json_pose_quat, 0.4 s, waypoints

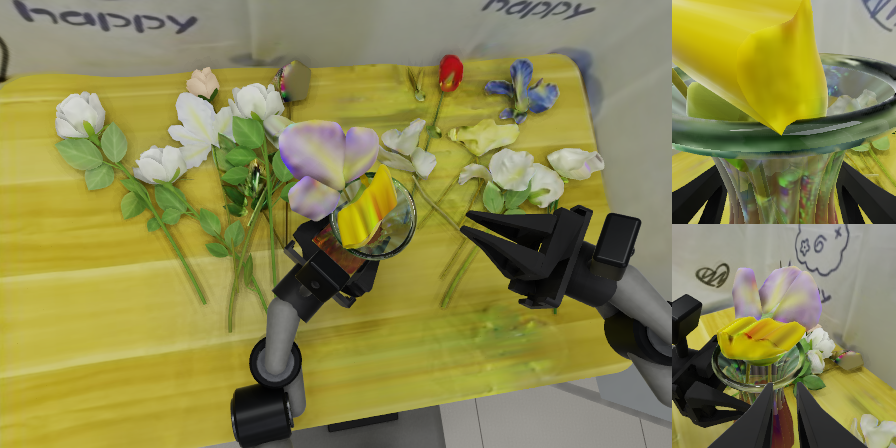R 448 -17 264, 54 82 -18, 84 -54 2, 14. L 474 76 158, 64 -77 0, -77 -64 -1, 64. Camera 409 187 658, 14 -15 -98, -13 -98 13
{"right": {"position": [0.448, -0.017, 0.264], "rotation": [0.300, -0.672, -0.371, -0.566], "gripper": 0.014}, "left": {"position": [0.474, 0.076, 0.158], "rotation": [0.297, 0.640, -0.302, 0.641], "gripper": 0.064}}

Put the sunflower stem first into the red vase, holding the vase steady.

{"right": {"position": [0.447, -0.017, 0.262], "rotation": [0.304, -0.673, -0.371, -0.563]}, "left": {"rotation": [0.297, 0.640, -0.303, 0.640], "gripper": 0.090}}
